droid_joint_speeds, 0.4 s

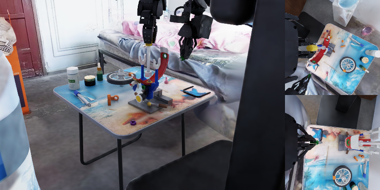R joints -65 -64 96 -121 -21 44 45, 355 -219 163, -1 24 -97, 100 5 0, 7. L joints -88 29 -106 -123 178 -32 75, 342 9 269, 1 0 -100, 46 -89 0, 24. Camera -349 657 461, 69 -61 -40, -66 -75 0

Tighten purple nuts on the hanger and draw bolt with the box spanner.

[0.00, 0.00, 0.00, 0.00, 0.00, 0.00, 0.00, 1.00, 0.04, -0.01, 0.02, 0.01, -0.04, -0.01, 0.01, 1.00]
